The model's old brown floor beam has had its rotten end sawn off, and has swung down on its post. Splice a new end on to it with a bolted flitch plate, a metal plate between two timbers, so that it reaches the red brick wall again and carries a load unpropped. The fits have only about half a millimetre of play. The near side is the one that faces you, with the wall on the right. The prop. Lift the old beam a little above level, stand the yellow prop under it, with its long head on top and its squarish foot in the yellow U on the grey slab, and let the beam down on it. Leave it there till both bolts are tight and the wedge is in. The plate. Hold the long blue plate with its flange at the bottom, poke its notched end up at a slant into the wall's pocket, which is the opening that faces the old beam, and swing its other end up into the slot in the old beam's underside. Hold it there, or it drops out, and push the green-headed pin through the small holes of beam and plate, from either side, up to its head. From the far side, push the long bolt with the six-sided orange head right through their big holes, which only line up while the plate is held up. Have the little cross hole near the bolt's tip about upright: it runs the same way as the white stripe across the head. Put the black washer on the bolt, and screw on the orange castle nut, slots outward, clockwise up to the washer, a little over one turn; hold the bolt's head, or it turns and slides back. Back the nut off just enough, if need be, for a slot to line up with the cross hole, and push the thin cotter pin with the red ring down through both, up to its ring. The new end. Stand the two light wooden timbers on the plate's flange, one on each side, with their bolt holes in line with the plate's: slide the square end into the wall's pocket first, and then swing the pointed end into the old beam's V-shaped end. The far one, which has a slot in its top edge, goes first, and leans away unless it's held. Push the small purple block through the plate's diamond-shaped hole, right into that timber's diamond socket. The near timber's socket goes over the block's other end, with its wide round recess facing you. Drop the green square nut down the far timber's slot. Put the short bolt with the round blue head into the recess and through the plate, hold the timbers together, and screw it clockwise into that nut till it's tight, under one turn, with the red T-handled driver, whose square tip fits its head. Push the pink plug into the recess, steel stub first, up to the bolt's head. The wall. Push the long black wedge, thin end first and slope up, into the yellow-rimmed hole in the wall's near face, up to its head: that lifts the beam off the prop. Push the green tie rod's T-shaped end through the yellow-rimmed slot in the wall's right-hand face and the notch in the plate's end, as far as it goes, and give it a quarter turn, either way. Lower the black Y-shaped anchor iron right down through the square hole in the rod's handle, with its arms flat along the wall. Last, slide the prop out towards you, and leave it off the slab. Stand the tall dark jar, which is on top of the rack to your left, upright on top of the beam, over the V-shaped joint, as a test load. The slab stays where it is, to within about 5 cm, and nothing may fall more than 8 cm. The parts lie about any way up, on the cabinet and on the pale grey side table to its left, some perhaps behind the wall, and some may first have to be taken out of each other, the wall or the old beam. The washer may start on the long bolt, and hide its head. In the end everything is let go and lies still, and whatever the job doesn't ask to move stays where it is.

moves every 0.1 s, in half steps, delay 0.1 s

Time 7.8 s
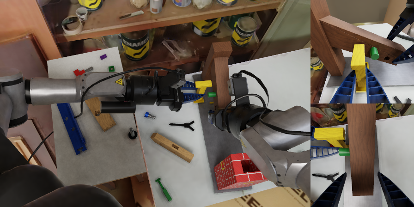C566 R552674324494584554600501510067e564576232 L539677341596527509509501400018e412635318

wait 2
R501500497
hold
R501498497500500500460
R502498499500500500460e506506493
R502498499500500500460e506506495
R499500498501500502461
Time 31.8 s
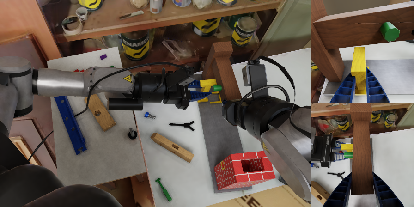C566 R553651322493580560600501510040e569566220 L545676342595530509509499400018e418631323

hold
L499504498
L499504498
L499504498
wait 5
L501502502
L505502502
L509498500
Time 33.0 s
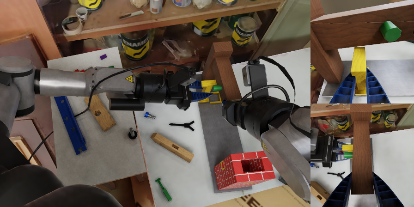C566 R553651322493580560600501510040e569566220 L545677342595530509509499400018e419631323

L509496500
L507498501
L507500501
L510498502498500501490
L510498502e511490508
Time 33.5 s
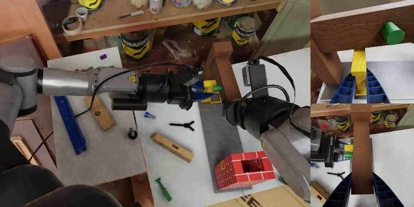C566 R553651322493580560600501510040e569566220 L547677342595530508509499400018e421630324

L507496501
L507498501
L509498500
L509498500
L509500500
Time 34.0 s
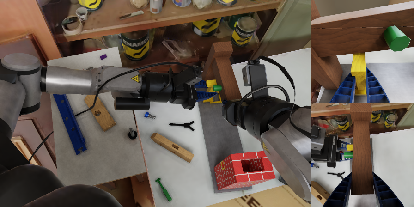C566 R553651322493580560600501510040e569566220 L549677342595530508509499400018e423630324

L507500501
L507498501
L509498500
L510498502
L510498502
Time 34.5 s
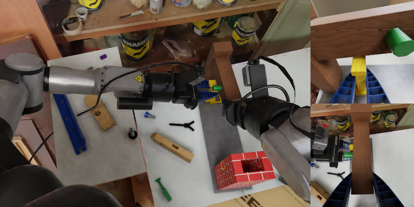C566 R553651322493580560600501510040e569566220 L551677342595530508509499400018e424630325

L507498501
L507498501
L509500500
L509500500
L507500501
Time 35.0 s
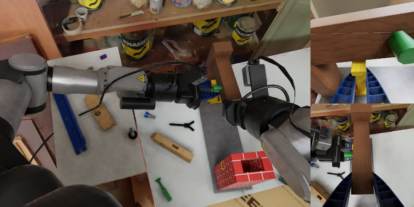C566 R553651322493580560600501510040e569566220 L553677343595530508509499400018e426630325

L504502500
L506502499
L504500500
hold
hold
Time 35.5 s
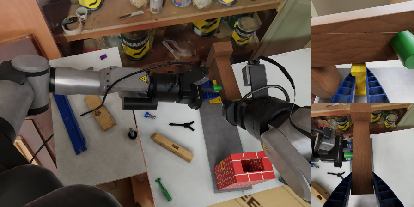C566 R553651322493580560600501510040e569566220 L554678343595530508509498400018e427631324

hold
L503500501501500497490
L504500500502500495490
hold
hold
hold
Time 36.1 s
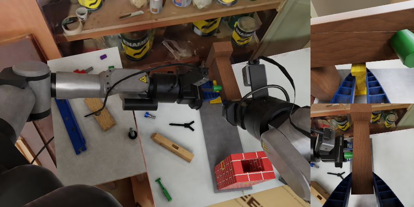C566 R553651322493580560600501510040e569566220 L555678343596528509509499400018e427634322

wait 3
L500500500500500500515
L500500500500500500515
L500500500500500500512
hold
hold
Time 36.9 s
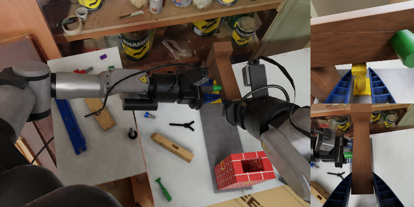C566 R553651322493580560600501510040e569566220 L555678343596528509509499400032e426633322

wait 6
L475494499
L452486496
L432488497501502502500
L427488495502506504500
L404496494510518511500
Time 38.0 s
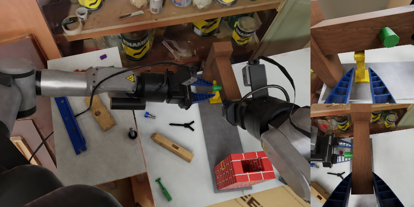C566 R553651322493580560600501510040e569566220 L542675341596529506507500400032e415629322

L384502493517528516500
L373506498517530518500
L372504496517530518500
R497508499 L372502496518530520500
R497516499e506516499 L373502494518530520500
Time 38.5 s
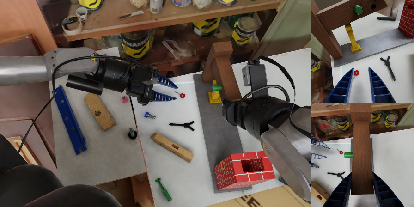C566 R553651322493580560600501509040e569567220 L511676339588545485476515404032e396617321

R499520498e506520499 L373502494517530518500
R497518499 L370504493516532519500
R497518499 L369506495517530521487
R499520498 L372504496518530520487
R497512499 L371504494517532521493
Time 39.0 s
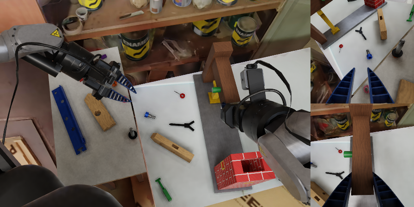C566 R553656321493580559600501509040e570569221 L477676336572563470446524420020e385600318

R497506499 L371504494517530521500e480442485
R497504499500500500521 L371506494516530519500e483440484
R497504499500498500521 L370506491516530519500
R502484486500498500517 L375504493517528521500
R511468473 L376506490515528522500
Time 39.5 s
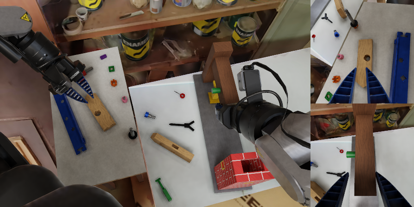C566 R551655320492580560599502511059e570569219 L444677335550579464421524444020e381585315

R514460469 L405504492511522515500
R510464471 L434502496509516509500
R512480483 L469500499504508505500
R511494495 L493500499
R509500496
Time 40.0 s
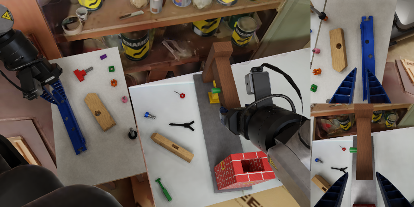C566 R552648316492580560599502511059e571565214 L429678334538585464413520456020e377582310

R509500496
R508502498
R508502498
R510502498
R510502498
R510502498
R510502498
R510502498
R510502498
R508502498
R505502497
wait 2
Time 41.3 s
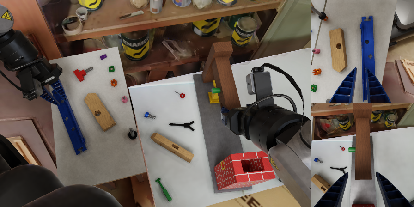C566 R553648315492580560599502510059e571565214 L429678334538585464413520456020e378582311

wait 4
L508522494499500503500
L515544489498500505500
L513542485495502504500
L507532488
L506524493
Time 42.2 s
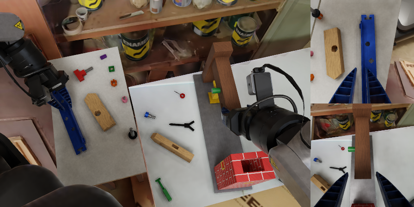C566 R553648315493580560599502510059e571565214 L432686331536585462412517455020e382581315

L508518494
L505510497
hold
L500500500501500502480
L498500501501500502480
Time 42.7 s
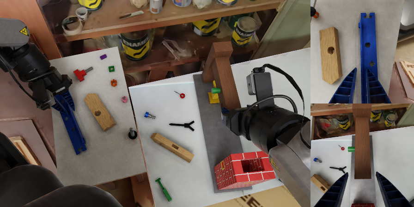C566 R553648315493580560599502510059e571565214 L433688330536585462412517455008e383583316

L498498501500500500493
hold
hold
hold
hold
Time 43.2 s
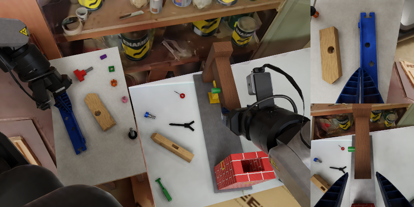C566 R553648315493580560599502510059e571564214 L433688331536585462412517455003e383582316

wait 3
R498496505501498497500e497496504
R492488515507492492500e493488508
R480474532515484484500e484474514
R466462540518476478500e476464520
R449452542523466474500e468454522
R431448537524456471500e461444521
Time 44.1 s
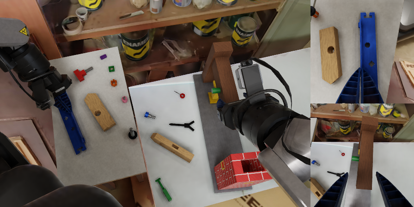C566 R548641323494572569595484526059e566558217 L433688331536585462412517455003e383582316

R415452522521448470500e452438520
R407460504517444470500e443434516
R403474477510440471500e437432512
R408488451503438470500e432432506
R426504427494440469500e428434498
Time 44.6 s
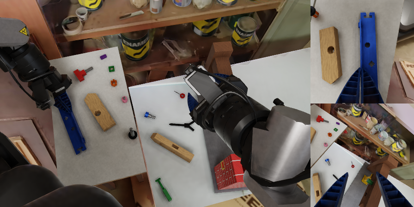C566 R524633321473566570562457565059e553543220 L433688331536585462412517455003e383582316

R446516408486446471500e426440493
R468522396481454474500e428446488
R488522391475460476500e433454485
R506520395475468476500e440462484
R518514412479478479500e448470485
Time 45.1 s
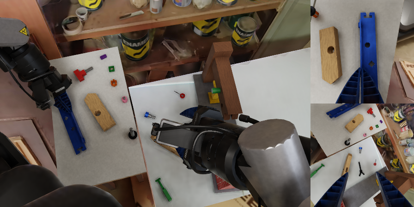C566 R516639294466584543520462590059e537530218 L433688331536585462412517455003e383582316

R516508431482486486500e461478487
R512502459489492492500e476488491
R506500484496496495500e489494496
hold
hold
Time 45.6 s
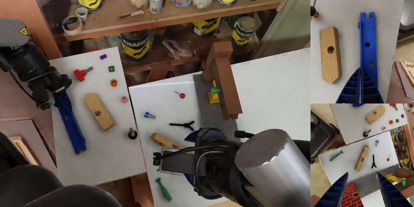C566 R518640284469589533511469594059e531527215 L433688331536585462412517455003e383582316

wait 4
L504476498
L505450497498498501498
L526448479482480500498
L549450468469464495498
L567452464463460493498
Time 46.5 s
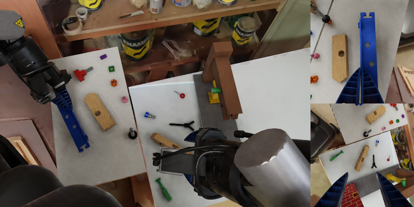C566 R518640284469589533511469594059e531527215 L439677327543580458420512442003e383578315

L571456462460458495498
L573458459454464497498
L573460457453468498498
L568464461454476502498
L541482474470486503498e582460547
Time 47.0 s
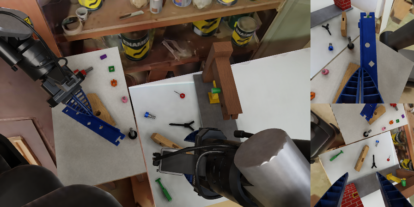C566 R518640284469589533511469594059e531527215 L459665317562557446443486419003e391576320

L541486470463486506498
L564476457447484510498
L576474451442490514498
L578478450443496520498
L582478448445500524498
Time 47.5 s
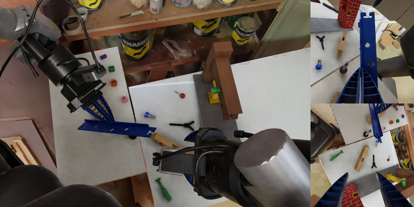C566 R518640284469589533511469594059e531527215 L476658307563537432456446429003e415573331

L583480447449506528498
L583482447454510533498
L584484449462512540498e591518501
L589480449466512545498e588514494
R487502495 L584472458475510532497
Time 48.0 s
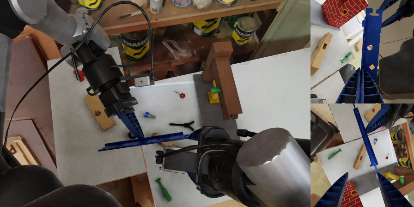C566 R519639284469589533511469594060e530527215 L499654294548525416480410462004e439578335

R497502499 L554486468485512525497
L524494486493506514498
L507498497e496506502
Le485506505
hold
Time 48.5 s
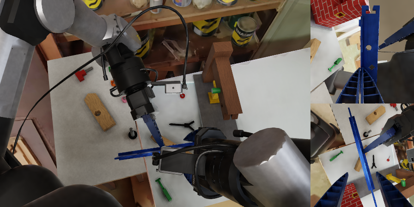C566 R518640284469589533511469595060e531527215 L505652290540524412488406468003e450579333

hold
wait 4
L505494497498512505498
L509488496499524512498
L514484493501530511498
L513484494501530511498e537526489
